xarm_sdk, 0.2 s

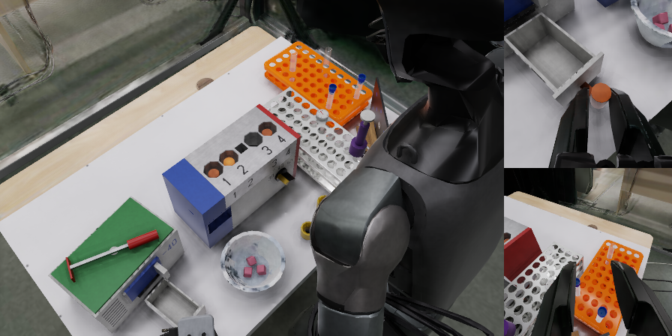R 259 -250 243, 79 49 -38, 52 -86 -2, 29. L 101 295 41, 63 -47 -62, -60 -80 0, 16. Camera -75 345 773, 41 -36 -84, -66 -75 0
right.set_servo_cartesian([259.2, -250.1, 243.3, -176.6, -67.7, 28.0])
right.set_gripper_position(306)
left.set_servo_cartesian([101.2, 294.7, 41.1, 179.8, -51.7, -36.4])
left.set_gripper_position(169)

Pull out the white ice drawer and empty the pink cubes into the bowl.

right.set_gripper_position(310)
left.set_servo_cartesian([104.7, 295.7, 34.6, 178.4, -51.2, -34.8])
left.set_gripper_position(0)
